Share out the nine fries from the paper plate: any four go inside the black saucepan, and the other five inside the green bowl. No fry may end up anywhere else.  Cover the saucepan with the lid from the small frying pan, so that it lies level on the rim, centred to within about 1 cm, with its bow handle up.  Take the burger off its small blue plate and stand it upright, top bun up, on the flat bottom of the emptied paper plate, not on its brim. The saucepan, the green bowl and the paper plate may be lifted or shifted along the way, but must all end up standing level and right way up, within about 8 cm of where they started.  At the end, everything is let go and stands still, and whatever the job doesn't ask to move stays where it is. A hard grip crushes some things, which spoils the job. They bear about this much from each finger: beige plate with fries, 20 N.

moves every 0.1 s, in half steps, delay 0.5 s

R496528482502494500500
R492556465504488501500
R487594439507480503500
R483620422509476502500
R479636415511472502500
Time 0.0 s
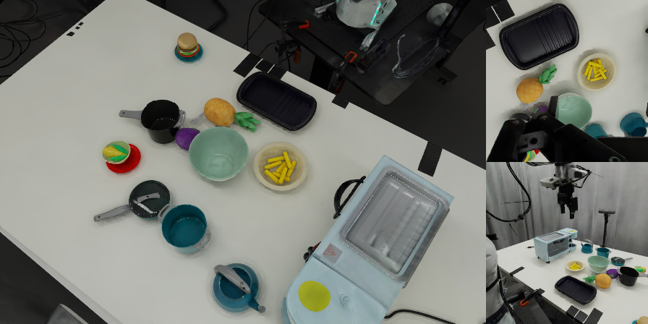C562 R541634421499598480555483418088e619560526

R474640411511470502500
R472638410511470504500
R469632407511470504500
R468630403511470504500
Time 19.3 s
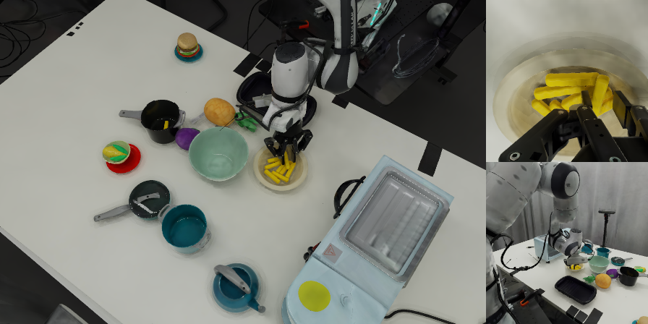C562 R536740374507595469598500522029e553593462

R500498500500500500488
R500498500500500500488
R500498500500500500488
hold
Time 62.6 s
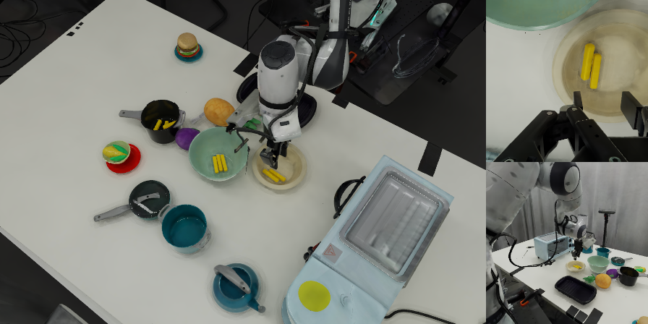C562 R527723366508598482556510582045e553590465

hold
hold
R503500503
R503500503
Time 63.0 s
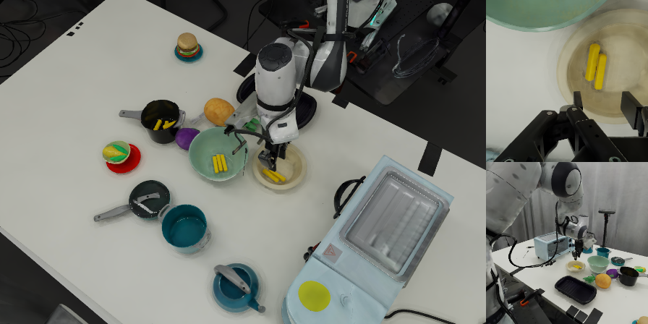C562 R526724364509598481556511582045e552591465

R503500503
R501500504
R501500504
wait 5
R497528497500508500494
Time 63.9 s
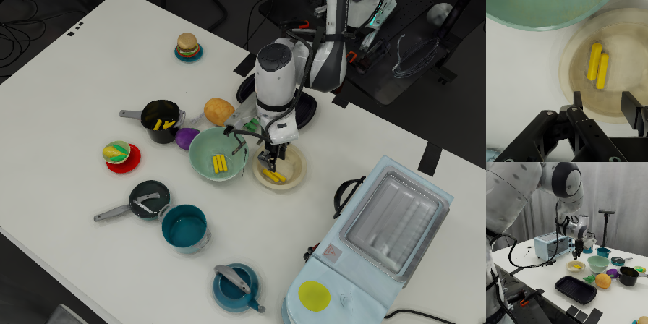C562 R526724364509598481556511582045e552591465

R494558491500516500494
R494586491500516502495
R493602487498512502500
R494592483498510502500
R494574481496508501500
R493550487497508503500
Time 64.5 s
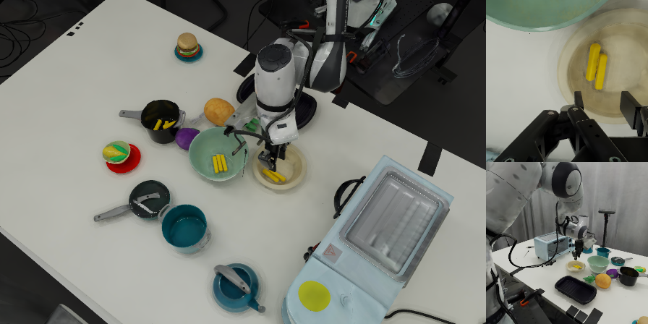C562 R526726365509598482557509581039e551593464

R497532495497506503500
R495518497497506503500
R497508495497506503500
R494504493497506503500
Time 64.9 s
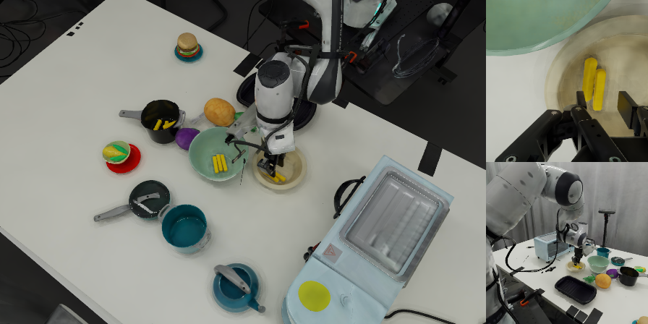C562 R527737365509598483560508580039e550598460

R494504493497506503500
R496504493497506503500
R496504493497506503500
R497504495498506502500
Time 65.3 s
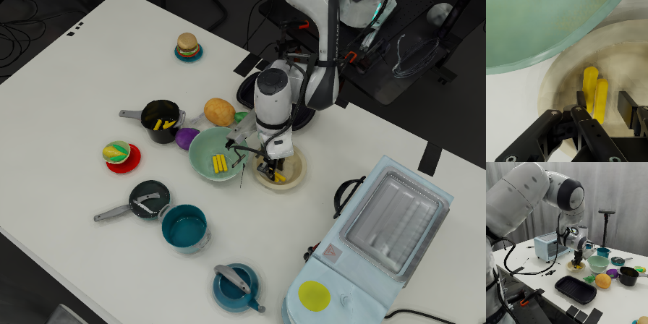C562 R527742365510598483560508580039e549602459

R500504498
hold
hold
hold
hold
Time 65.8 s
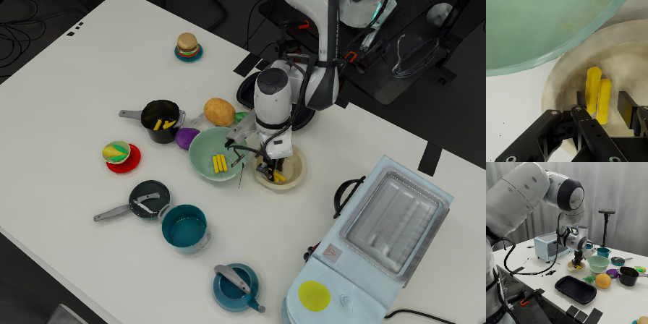C562 R526742365509598482561509579039e549602458

hold
R500500502500500500462
R500500502500500500462
R500500502500498500464
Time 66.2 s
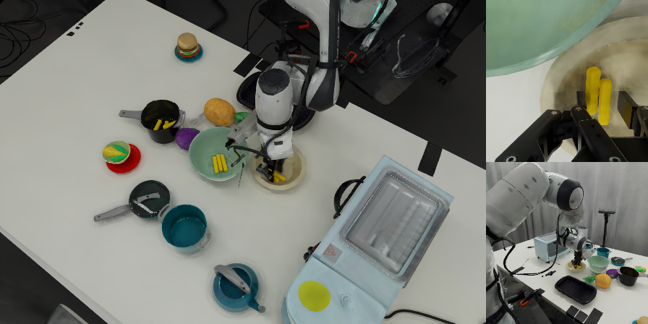C562 R526743364508598481562510578039e549602458

R500500502500498500474
R502500500500500500477
R502500500500500500477
R502500500500500500477
